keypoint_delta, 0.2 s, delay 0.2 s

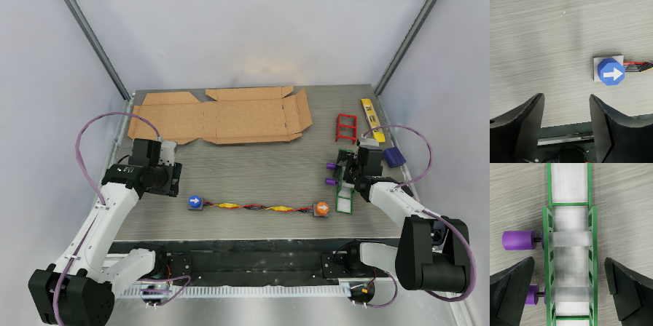R 362 805 421, 17 70 69, 97 0 -24, 78. L -254 728 331, 7 89 45, 99 1 -16, 51. Camera 853, -1 87 50, 100 2 0

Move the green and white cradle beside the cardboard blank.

R502504500499505493491504500 L500500500496500501505500500
